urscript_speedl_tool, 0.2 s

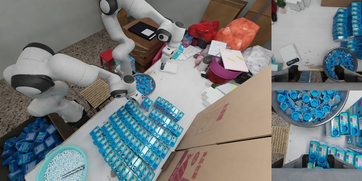R -40 793 401, 0 100 0, 83 0 -55, 42. L 270 616 682, -2 100 -1, -66 -2 -75, 78. Camera 957, 0 85 53, 100 0 0

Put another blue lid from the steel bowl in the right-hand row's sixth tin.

speedl(in_tool([0.145, -0.010, 0.002, -0.01, 0.00, -0.46]), a=5) # right
rq_move(118) # right
speedl(in_tool([0.000, 0.000, 0.000, 0.00, 0.00, 0.00]), a=5) # left
rq_move(0) # left
